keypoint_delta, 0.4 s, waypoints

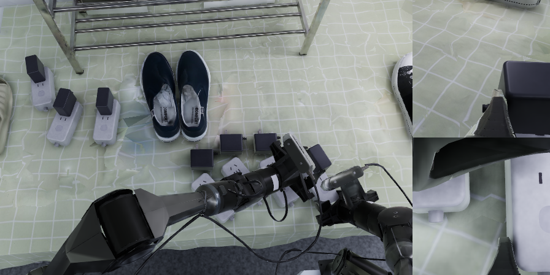R 285 824 189, -20 88 43, 91 0 41, 50. L 240 769 265, 82 38 42, 45 0 -89, 56. Camera 854, 0 92 39, 100 0 0

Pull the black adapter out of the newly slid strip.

R503490495477499490520500509 L476486492493510504501503494
